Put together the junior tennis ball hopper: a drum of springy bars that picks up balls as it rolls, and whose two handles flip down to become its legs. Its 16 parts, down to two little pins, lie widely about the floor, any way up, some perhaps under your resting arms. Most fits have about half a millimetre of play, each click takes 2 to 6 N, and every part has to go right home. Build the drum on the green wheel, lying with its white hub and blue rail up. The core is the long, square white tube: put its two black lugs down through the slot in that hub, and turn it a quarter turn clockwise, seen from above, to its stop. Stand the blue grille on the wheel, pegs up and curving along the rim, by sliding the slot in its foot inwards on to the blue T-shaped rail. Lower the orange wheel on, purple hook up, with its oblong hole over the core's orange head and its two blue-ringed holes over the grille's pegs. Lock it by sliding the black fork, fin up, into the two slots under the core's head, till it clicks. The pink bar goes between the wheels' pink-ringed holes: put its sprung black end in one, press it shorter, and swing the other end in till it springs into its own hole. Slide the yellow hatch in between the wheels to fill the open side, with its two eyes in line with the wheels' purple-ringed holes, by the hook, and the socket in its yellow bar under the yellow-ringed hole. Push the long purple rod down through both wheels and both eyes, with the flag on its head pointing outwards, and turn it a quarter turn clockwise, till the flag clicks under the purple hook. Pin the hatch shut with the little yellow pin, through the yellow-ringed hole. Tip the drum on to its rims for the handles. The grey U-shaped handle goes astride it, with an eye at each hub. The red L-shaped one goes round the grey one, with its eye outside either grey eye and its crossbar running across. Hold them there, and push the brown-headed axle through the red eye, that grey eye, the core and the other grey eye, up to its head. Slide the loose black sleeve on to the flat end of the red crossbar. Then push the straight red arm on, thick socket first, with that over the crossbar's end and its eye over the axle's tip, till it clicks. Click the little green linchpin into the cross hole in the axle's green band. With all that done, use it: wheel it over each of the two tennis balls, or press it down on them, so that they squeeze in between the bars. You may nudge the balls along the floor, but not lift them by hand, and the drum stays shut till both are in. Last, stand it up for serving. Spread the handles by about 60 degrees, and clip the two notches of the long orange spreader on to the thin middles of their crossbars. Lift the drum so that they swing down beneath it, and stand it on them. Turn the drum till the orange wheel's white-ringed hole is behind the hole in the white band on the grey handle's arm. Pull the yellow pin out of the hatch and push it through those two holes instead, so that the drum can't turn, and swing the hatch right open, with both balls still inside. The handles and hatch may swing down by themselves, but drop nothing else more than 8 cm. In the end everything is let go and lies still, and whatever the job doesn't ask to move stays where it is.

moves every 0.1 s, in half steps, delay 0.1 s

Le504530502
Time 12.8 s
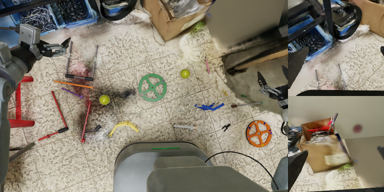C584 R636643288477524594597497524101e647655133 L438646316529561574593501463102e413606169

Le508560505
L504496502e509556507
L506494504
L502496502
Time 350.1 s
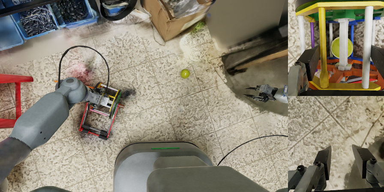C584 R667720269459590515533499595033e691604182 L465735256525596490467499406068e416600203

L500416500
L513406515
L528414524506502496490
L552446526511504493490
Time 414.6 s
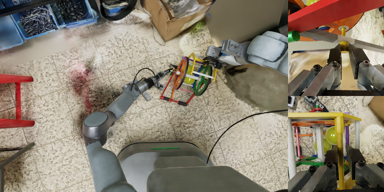C584 R590686305478597512524494597014e636547245 L567742305584512553496599485012e468663222

R514498553488500503500
R516502553490500501500
R514504551490500501500
R512508549488500503500
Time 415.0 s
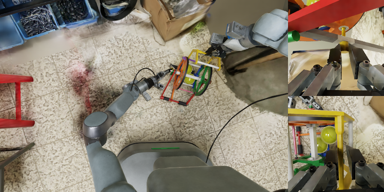C584 R592686313476597503524503597014e633552250 L567742305584511553496599485012e468663222

R514512551488502503500
R516516551490502503500
R512518549490500503500
R512522545488500503500 L500502500500500500514
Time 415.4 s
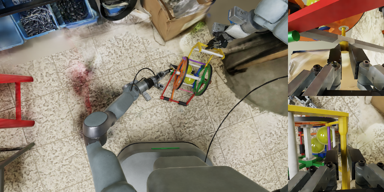C584 R594689322474596493523513596014e629562257 L567742305584511553496599485012e468663222

R512524545488500503500e485586531 L500500500500500500514
R511508533e501554516 L500500502500500500512
R506492521
R505480508 L488500505
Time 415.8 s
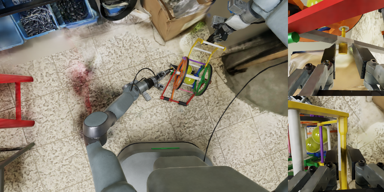C584 R596691328472595487523520595014e626574262 L567742304585512552496599485025e467663222

R510482503 L479500508
R508482503 L463500513
R508484503 L453500516
R514468505 L450500518
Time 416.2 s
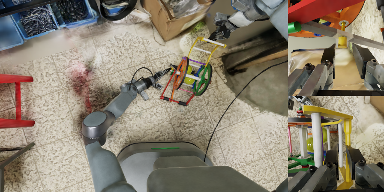C584 R597688329472595487522520595014e627573261 L563742305585511552496599485025e466663222

R519452508 L453500516
R523442512e519476487 L450486518502498500535
R521444510e517478487 L446474520502498500535
R515442511 L448464518500500500525
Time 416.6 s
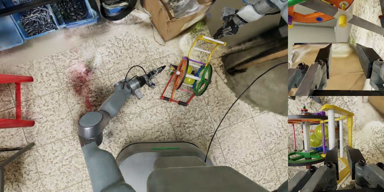C584 R600679330472595486523520595014e628569260 L554741308584512552496599485045e463660222

R517440511 L454460518500500500507
R521442512502502500526 L454460520
R523442512502502500526 L454460518
R517460507500502498538 L471474514
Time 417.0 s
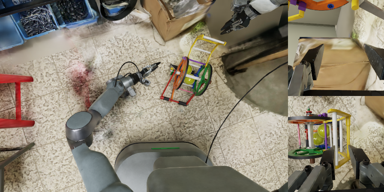C584 R603666332471595487523520595028e629565258 L544735310585512552495599485060e455656222

R511478507502500498525 L489488509
R508488503500500500515 L502496504
R506488500 L500496504
R508486503 L500496504
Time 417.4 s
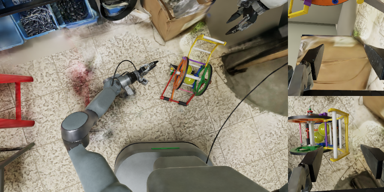C584 R605661333471595487523520595059e630564257 L542733311585512552495599485060e452654222

R506492500 L498496504
R504496502 L498498506
L498498504
hold
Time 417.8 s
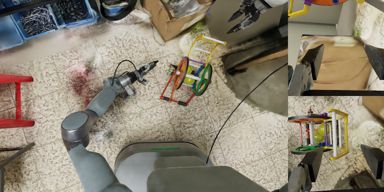C584 R605660333471595487523520595059e630563257 L542733311584512552496599485060e452654222

hold
hold
hold
hold
